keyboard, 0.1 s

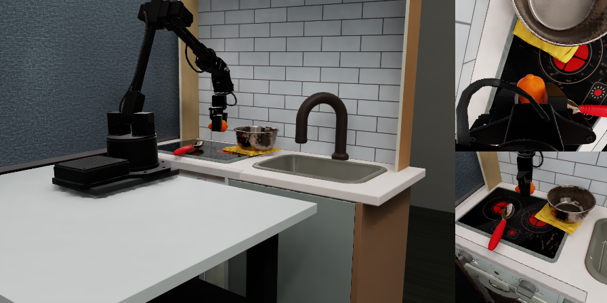R -23 185 1322, 2 100 1, -29 2 -96, 30. Camera 247, 0 19 98, 100 0 0

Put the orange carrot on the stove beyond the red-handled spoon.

> f7 x11
